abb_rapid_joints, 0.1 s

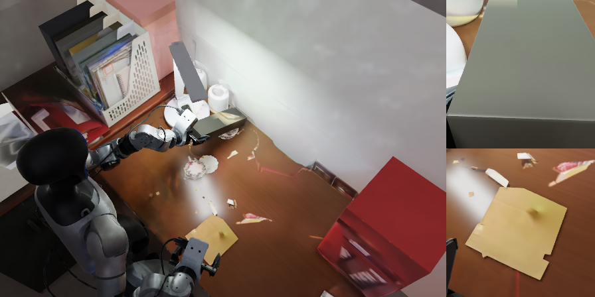R joints 28 -38 -70 -47 34 69 69, 160 -277 185, 74 34 -58, 38 -92 -6, 82. L joints -54 12 -18 11 -50 53 47, 443 46 121, 85 -2 -52, -3 -100 0, 69. Camera -19 -541 1154, 38 39 -84, 71 -70 0
T_ROB_R: MoveAbsJ [28.0,-37.8,-70.3,-46.7,34.4,68.6,69.0], vmax, fine, tool0;
T_ROB_R: g_MoveTo 82.2;
T_ROB_L: MoveAbsJ [-54.1,11.6,-18.0,10.9,-50.2,52.7,46.8], vmax, fine, tool0;
T_ROB_L: g_MoveTo 69.2;

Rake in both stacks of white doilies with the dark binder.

T_ROB_L: MoveAbsJ [-57.2,11.0,-18.6,16.8,-48.7,50.6,44.3], vmax, fine, tool0;
T_ROB_L: g_MoveTo 59.4;
